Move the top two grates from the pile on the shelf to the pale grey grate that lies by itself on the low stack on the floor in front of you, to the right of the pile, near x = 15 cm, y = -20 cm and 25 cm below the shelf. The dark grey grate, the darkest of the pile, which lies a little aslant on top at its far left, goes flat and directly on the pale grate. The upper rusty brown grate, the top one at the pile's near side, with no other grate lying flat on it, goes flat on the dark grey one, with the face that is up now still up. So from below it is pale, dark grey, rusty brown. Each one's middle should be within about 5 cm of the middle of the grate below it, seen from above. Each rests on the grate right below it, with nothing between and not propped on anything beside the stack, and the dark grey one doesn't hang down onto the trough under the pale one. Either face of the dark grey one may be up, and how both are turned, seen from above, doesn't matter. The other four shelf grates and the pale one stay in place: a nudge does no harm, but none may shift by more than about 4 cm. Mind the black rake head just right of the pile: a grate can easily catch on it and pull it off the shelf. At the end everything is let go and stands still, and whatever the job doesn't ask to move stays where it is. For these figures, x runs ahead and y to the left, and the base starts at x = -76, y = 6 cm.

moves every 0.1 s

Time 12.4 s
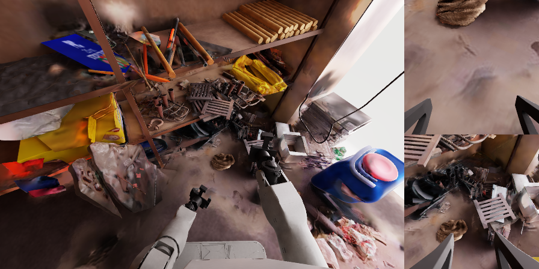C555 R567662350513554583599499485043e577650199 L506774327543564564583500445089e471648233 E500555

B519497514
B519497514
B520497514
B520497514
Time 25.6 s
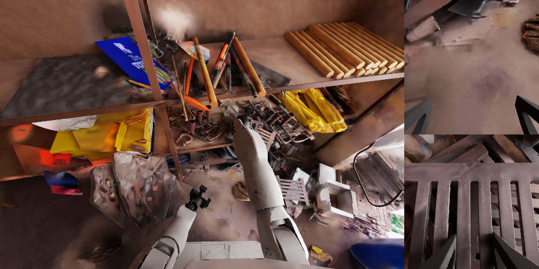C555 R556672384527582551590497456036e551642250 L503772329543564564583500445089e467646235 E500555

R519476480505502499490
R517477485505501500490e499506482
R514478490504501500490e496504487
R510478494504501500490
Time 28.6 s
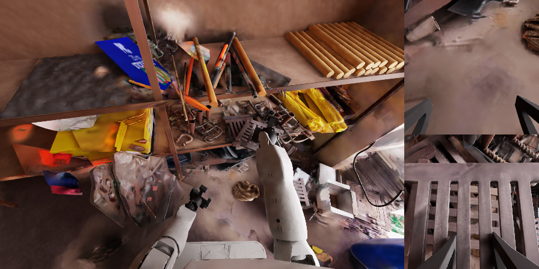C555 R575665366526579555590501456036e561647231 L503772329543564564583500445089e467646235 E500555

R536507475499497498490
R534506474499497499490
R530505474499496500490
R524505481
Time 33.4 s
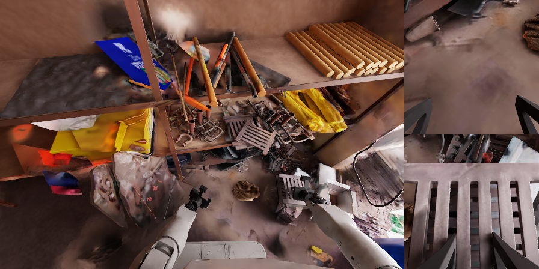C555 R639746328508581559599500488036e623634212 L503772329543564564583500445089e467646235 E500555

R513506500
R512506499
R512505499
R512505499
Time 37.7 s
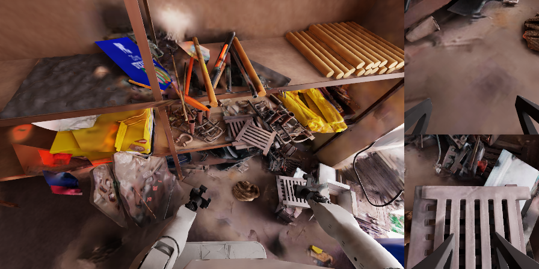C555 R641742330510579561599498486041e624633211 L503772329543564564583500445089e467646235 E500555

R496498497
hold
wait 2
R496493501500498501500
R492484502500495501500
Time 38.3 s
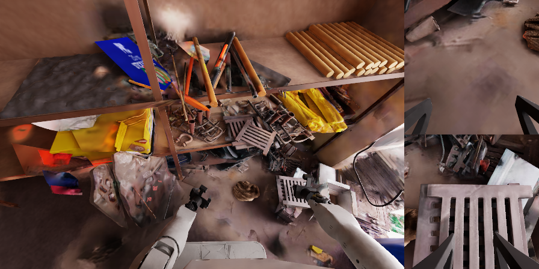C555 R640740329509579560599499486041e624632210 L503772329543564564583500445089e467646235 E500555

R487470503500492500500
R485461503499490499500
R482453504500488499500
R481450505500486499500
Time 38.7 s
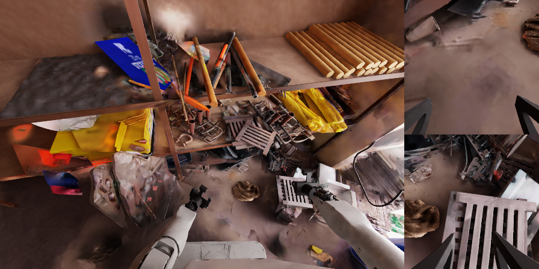C555 R631724331499580560600499502041e634625205 L503772329543564564583500445089e467646235 E500555

R480448504500486499500
R479448505499486499500
R478448505499486499500e523478496
R478448505500486500500e522478498
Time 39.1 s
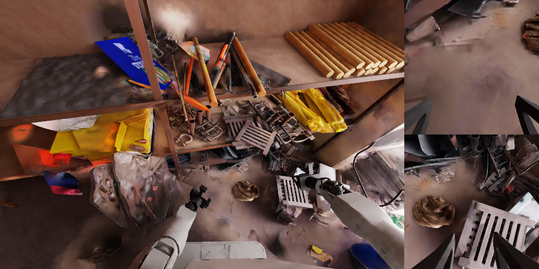C555 R623703333488580558598500520041e644615203 L503772329543564564583500445089e467646235 E500555

R478448505500487499500
R475451502499486499500
R475452509500485499500
R474452515500485499500
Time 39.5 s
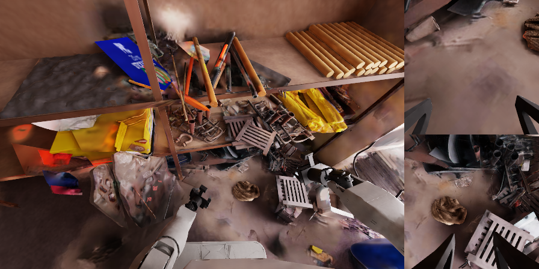C555 R612685334477581553592500539041e652607206 L503772329543564564583500445089e467646235 E500555

R470457524500485499500
R466459533501484500500
R470469537502487499500
R471476538502488499500e497504541
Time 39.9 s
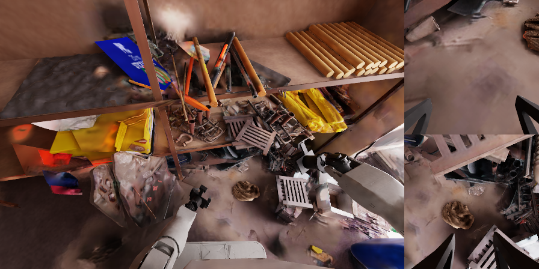C555 R600674342468582548584500555041e654604217 L503772329543564564583500445089e467646235 E500555

R472481538501489499500e495505543
R471483540501489500500e492506545
R470483543501489500500e489508548
R468483546501488500500e486508550
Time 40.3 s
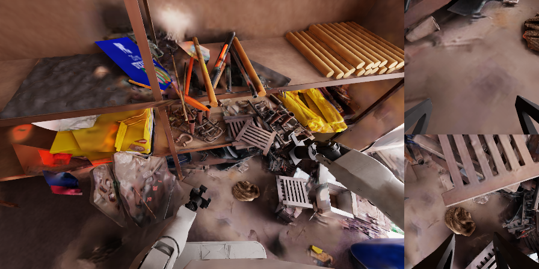C555 R592671351463582543577501564041e652606228 L503772329543564564583500445089e467646235 E500555

R468486548501488500500e483508553
R467489550501487500500e480508556
R467491552501487500500e477507558
R467494555502487500500e474507560
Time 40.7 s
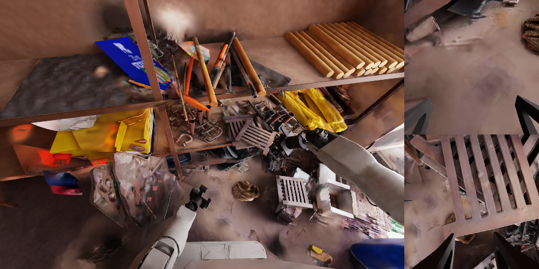C555 R585671359459583538570502571041e648607239 L503772329543564564583500445089e467646235 E500555

R469496555502487500500e472506559
R471497552502488500500e472504555
R478496542502491500500e478502544
R482496535502492500500e481501536
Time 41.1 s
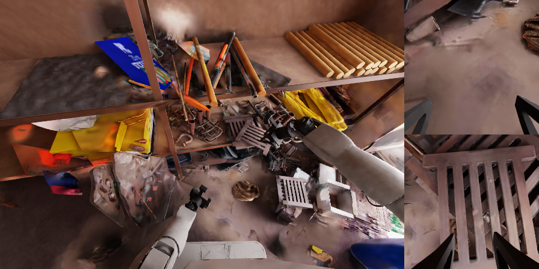C555 R577672372455583532561502579041e641609254 L503772329543564564583500445089e467646235 E500555

R488496527502495500500
R492498519501497500500
R495503512500497500500
R496502508
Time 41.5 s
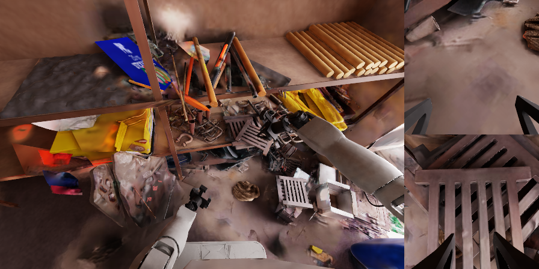C555 R573673379453583530556502583041e636609262 L503772329543564564583500445089e467646235 E500555

R498502506
R498503504
R498506503
R499508502
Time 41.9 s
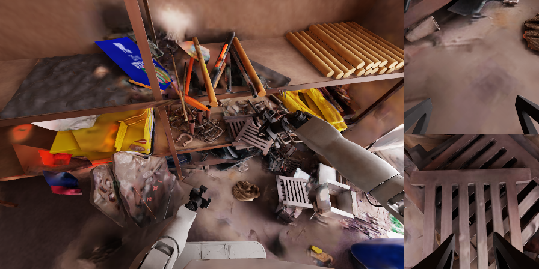C555 R573674380453583530556502583041e634610263 L503772329543564564583500445089e467646235 E500555

R498507502
R498504501
R499502501
hold
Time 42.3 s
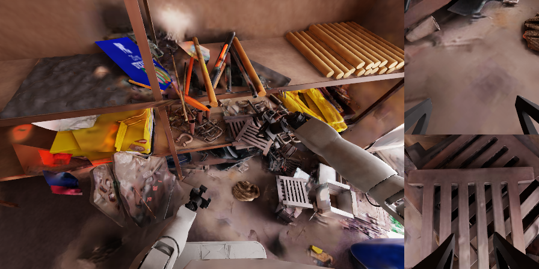C555 R573675380453583530556502583041e634610263 L503772329543564564583500445089e467646235 E500555

hold
hold
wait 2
R497504501
R495506501
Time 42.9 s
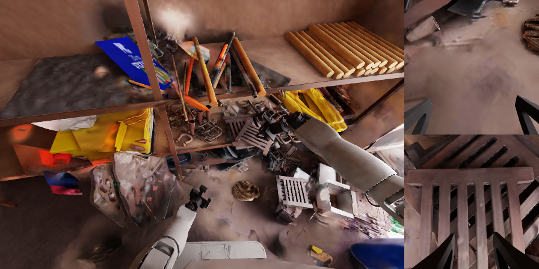C555 R572676381453583530556501583041e633611263 L503772329543564564583500445089e467646235 E500555

R494507501
R495507501
R499508501
R501508501
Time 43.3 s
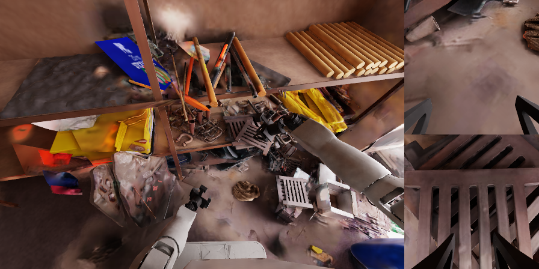C555 R571678381452583530555502583041e632612264 L503772329543564564583500445089e467646235 E500555

R500506500
R500503500
hold
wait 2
R500504500
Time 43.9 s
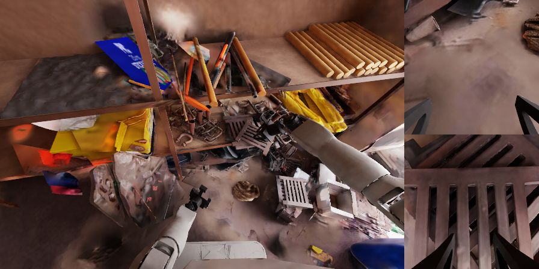C555 R571679381452583530556501583041e632612264 L503772329543564564583500445089e467646235 E500555

R501507499
R500508499
R500508498
R501507499
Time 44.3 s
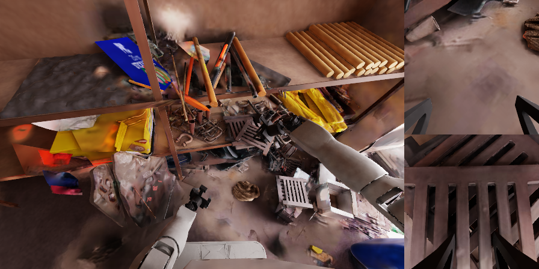C555 R571681381452582530555501583041e631612264 L503772329543564564583500445089e467646235 E500555

R502505499
R501503499500500499460
R502503499500500499460
R502503500500501499464
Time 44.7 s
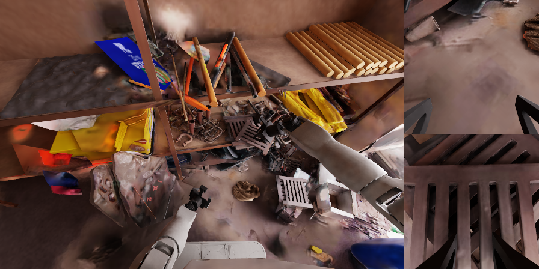C555 R571681381452582530555502583037e631612264 L503772329543564564583500445089e467646235 E500555

R501503500500501499464
R501502500501500500464
R501494500
R501486500
R501478498
R501470498
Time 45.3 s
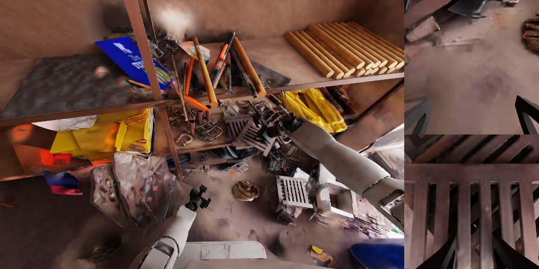C555 R572681378455584529556501583036e633612262 L503772329543564564583500445089e467646235 E500555

R505465493
R508460490502499503490
R509461489503499504490
R510465491503500503490
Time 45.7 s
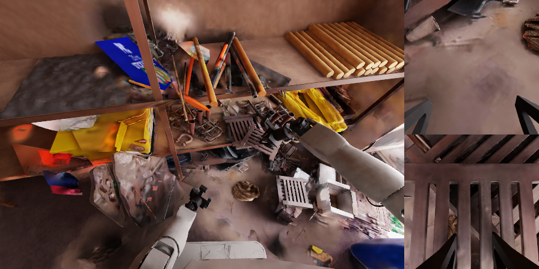C555 R576676370456585528556502583036e640609256 L503772329543564564583500445089e467646235 E500555

R508470494504500503490
R503473496503499504490
R499474501503498504490
R497473504504498504490
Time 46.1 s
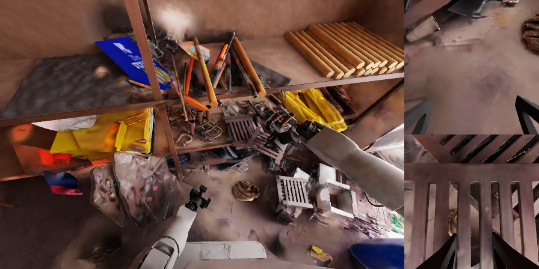C555 R580675365457586527556502583036e644606251 L503772329543564564583500445089e467646235 E500555

R497471506505499504490
R497471506504499504490
R498473505504499504490
R499474506504499504490
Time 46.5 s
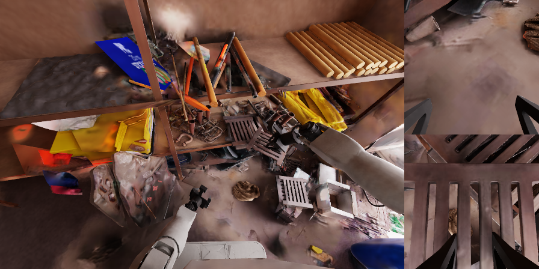C555 R581674362457586528556502583036e646605249 L503772329543564564583500445089e467646235 E500555

R498474505504499504490
R497474508504499504490
R495474510504499504490
R494475513504498504490
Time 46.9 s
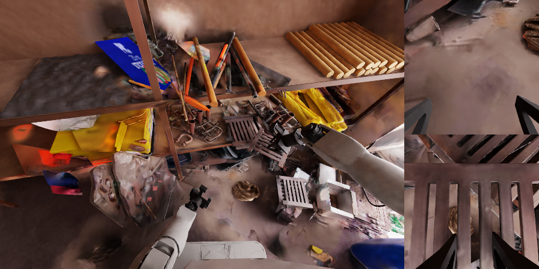C555 R583674360457586527557502582036e648604248 L503772329543564564583500445089e467646235 E500555

R493475513504498504490
R493475513504499504490
R494474514504499504490
R495478513504499503490
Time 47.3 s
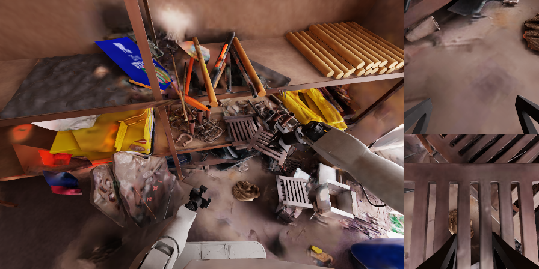C555 R581670362454584529556502583036e648604248 L503772329543564564583500445089e467646235 E500555

R497486509503499502490
R499495503
R500502498
R500503497
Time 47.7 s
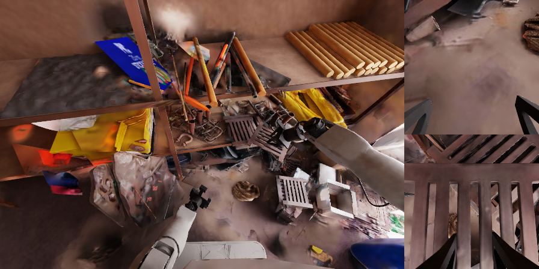C555 R581667364453583530555501583036e648603249 L503772329543564564583500445089e467646235 E500555

R500503498
R500502499
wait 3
R507502494500503500490
R514503488500506500490
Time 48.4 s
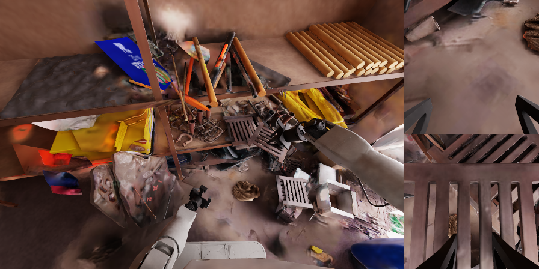C555 R582666363453583531557501582036e649603247 L503772329543564564583500445089e467646235 E500555

R524506479499509499490
R531508474499511498490
R528509476499509498490
R527509475499508498490
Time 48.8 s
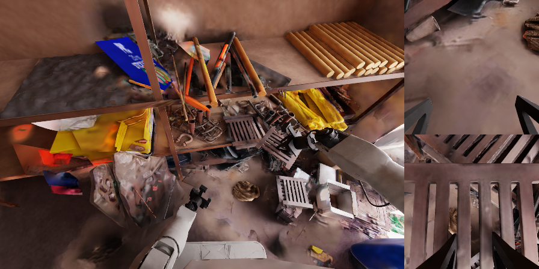C555 R592668356459583538568500573036e655599237 L503772329543564564583500445089e467646235 E500555

R527507475499509499490
R528506472499510499490
R521506480499506499490
R521508480500507498490
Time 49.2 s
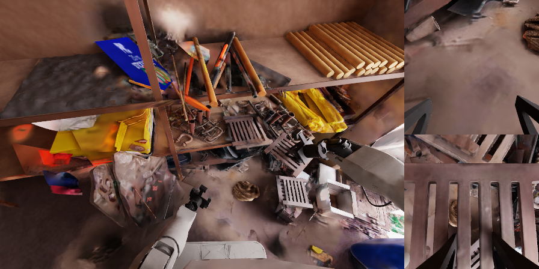C555 R601669348465584541576501565036e659595229 L503772329543564564583500445089e467646235 E500555

R523506480501509500490
R528505474501510499490e516473477
R524507479499506498490e513477485
R526512479498507497490
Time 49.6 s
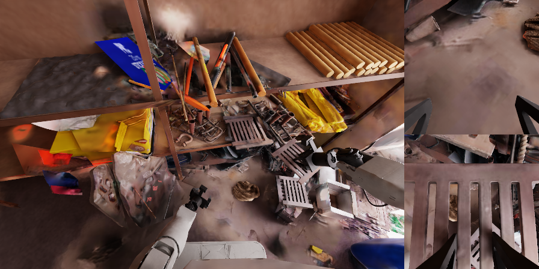C555 R609670341470584545583501556036e664587222 L503772329543564564583500445089e467646235 E500555

R527510483501510499490
R527512479501511499490
R532521474499512498490
R533527475499513497490
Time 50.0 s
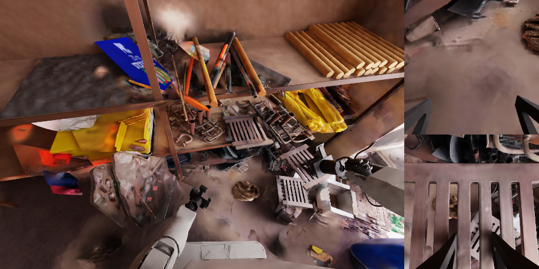C555 R620675334478584550592500539036e666582216 L503772329543564564583500445089e467646235 E500555

R527526480499511498490
R523528484499511498490
R523529490500512498490
R523529493502512498490
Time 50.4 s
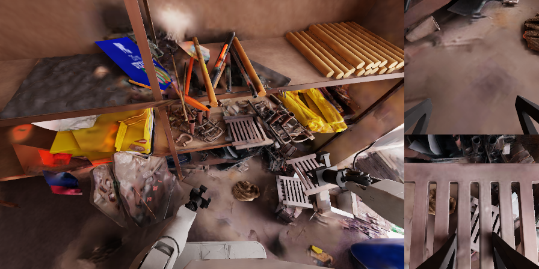C555 R629685329488585552597499523036e665585211 L503772329543564564583500445089e467646235 E500555

R519533493501511499490
R518537495500511499490
R517538497500512499490
R510523500501507499490
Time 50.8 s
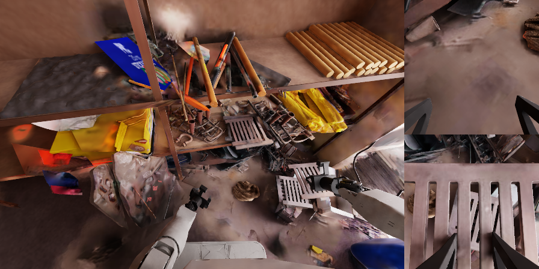C555 R635698326497585552600499507036e660595208 L503772329543564564583500445089e467646235 E500555

R508521502502507499490e484526494
R511525505502508498490e481530496
R516534504502512497490
R507527499500507499490
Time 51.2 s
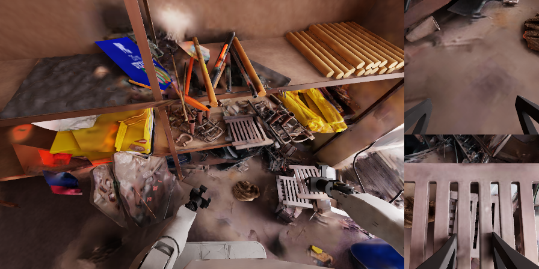C555 R639706327504584554600498496036e654604207 L503772329543564564583500445089e467646235 E500555

R504527498500505499490
R507528502501506498490
R513533505502509497490
R509522503501505498490
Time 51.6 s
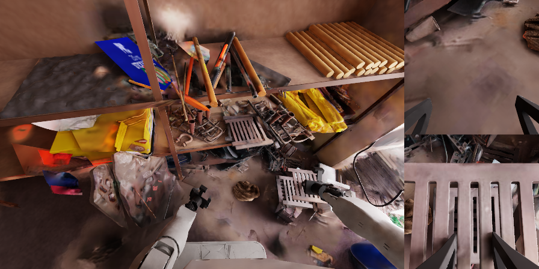C555 R641719326509585552599499485036e646614208 L503772329543564564583500445089e467646235 E500555

R504524501
R504529502
R510536504501499497490
R507523502501500497490
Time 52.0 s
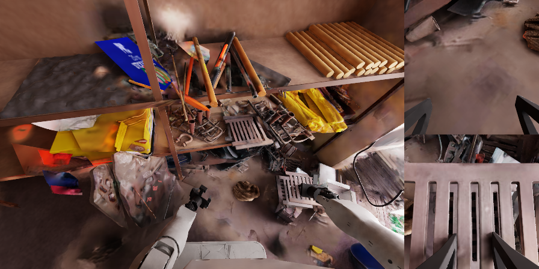C555 R642731325509585552599498484036e641620211 L503772329543564564583500445089e467646235 E500555

R504520502e485515505
R502520504
R504524503
R502522500
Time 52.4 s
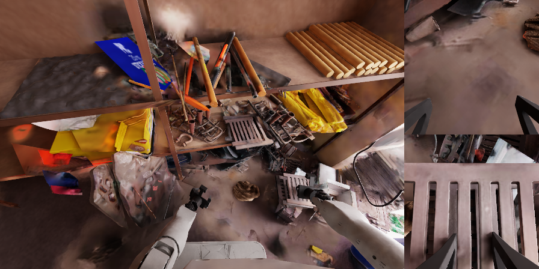C555 R642739326510585552599499484036e635625213 L503772329543564564583500445089e467646235 E500555

R502515500
R503511502
R503508504501498498490
R504507503
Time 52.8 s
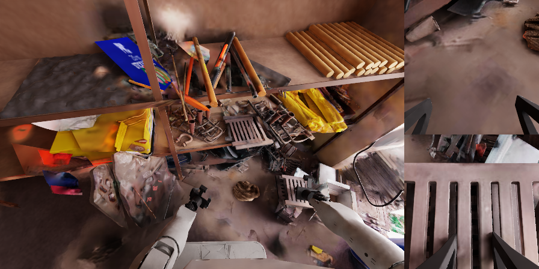C555 R642744326510585552599499484036e633627215 L503772329543564564583500445089e467646235 E500555

R503507502
R503508501
R502509500
R501508500
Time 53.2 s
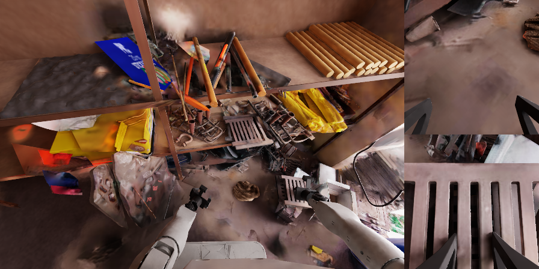C555 R642747326509585552599499484036e631628217 L503772329543564564583500445089e467646235 E500555

R502505501
R502501501
R503499501
R503499501
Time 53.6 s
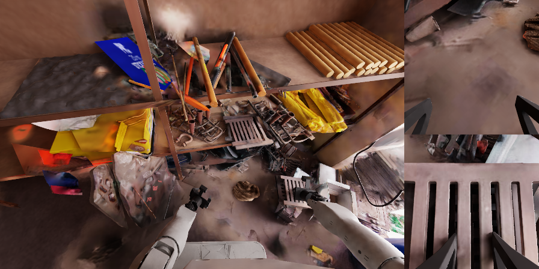C555 R642748326509585552599499484036e630629217 L503772329543564564583500445089e467646235 E500555

R504499501
R504500501
R503500500
R503500500
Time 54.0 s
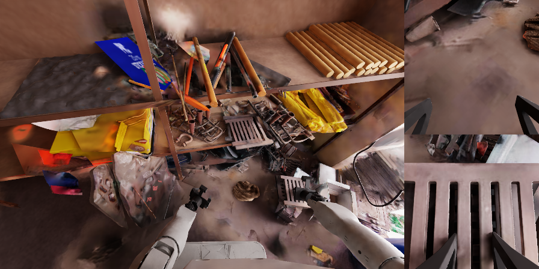C555 R642747326510585553599498485036e630629217 L503772329543564564583500445089e467646235 E500555

R502500500
hold
hold
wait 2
R500505500
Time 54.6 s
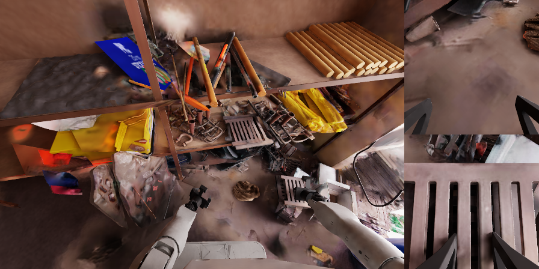C555 R643747326510584553599498486036e630628217 L503772329543564564583500445089e467646235 E500555

R500509500
R500511500
R497510500
R496508500
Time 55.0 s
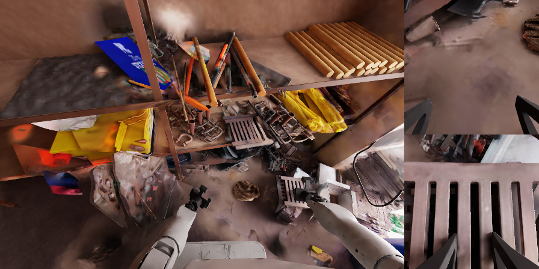C555 R644750326511584553599497485036e629630219 L503772329543564564583500445089e467646235 E500555

R497506501
R498505501
R499505501
R498505499
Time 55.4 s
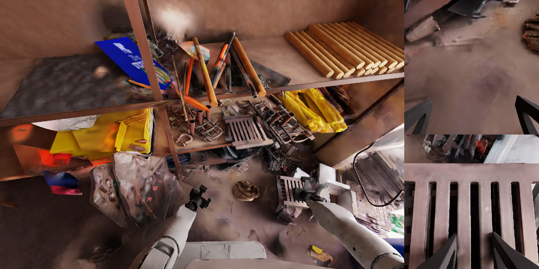C555 R643751327510584553599498486036e628630220 L503772329543564564583500445089e467646235 E500555

R498505498
R498505497
R498505497
R498505497499500500514
R498505497499500500505
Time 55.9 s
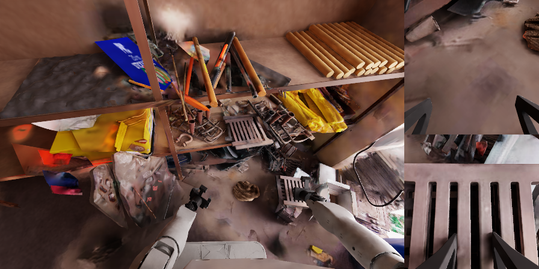C555 R644750328510583555599497486039e627630220 L503772329543564564583500445089e467646235 E500555

R498504496
R496508490497500501500
R496511486497500501500
R496511486497500500500
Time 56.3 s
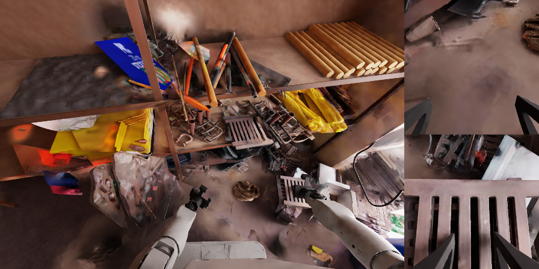C555 R644749331510582556599497486041e628630221 L503772329543564564583500445089e467646235 E500555

R498498490
R498485496
R497472497500500501506
R499465496500500501506
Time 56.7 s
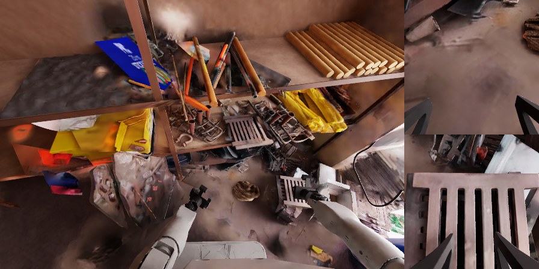C555 R642743328510584554599497485044e632627215 L503772329543564564583500445089e467646235 E500555

R497458490500499500520
R493454484500499499517
R492460483500499500518
R493469485499499500510e514485475
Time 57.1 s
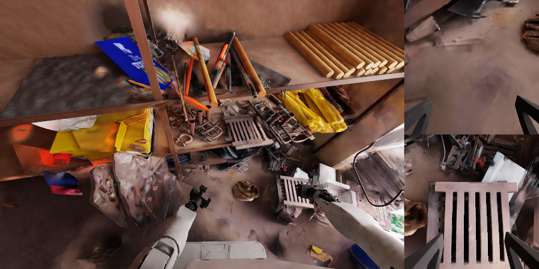C555 R640726324511583555599497485068e641619206 L503772329543564564583500445089e467646235 E500555

R497485490499499500506e505494486
R496497494
R495504496
R499502499
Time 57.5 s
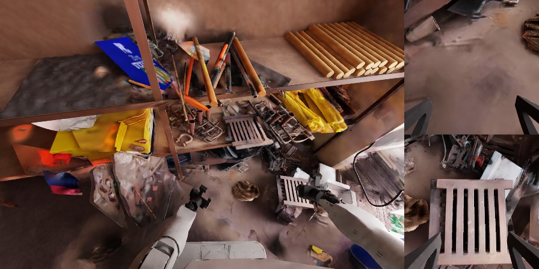C555 R640723322510584554599497486071e642617203 L503772329543564564583500445089e467646235 E500555

hold
hold
hold
hold
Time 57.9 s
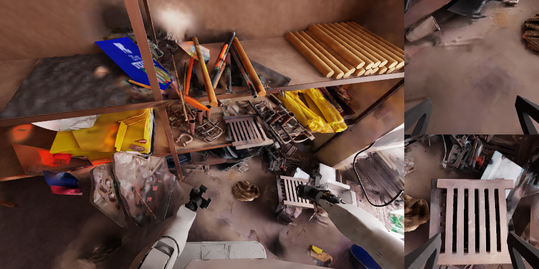C555 R640723322510584554599497486071e642617203 L503772329543564564583500445089e467646235 E500555

hold
hold
hold
hold
